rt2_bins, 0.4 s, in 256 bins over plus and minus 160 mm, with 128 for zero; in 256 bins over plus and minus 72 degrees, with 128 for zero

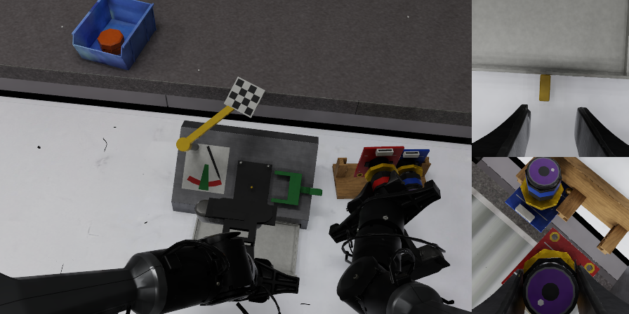R 453 -190 119, 91 -12 -40, -20 71 -67, 34. L 296 -4 70, 36 -3 -93, 1 -100 4, 33. Camera 18 -46 758, 57 10 -81, 18 -98 0

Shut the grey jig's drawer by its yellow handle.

0 128 128 128 127 128 127 255 128 127 128 128 128 127 167
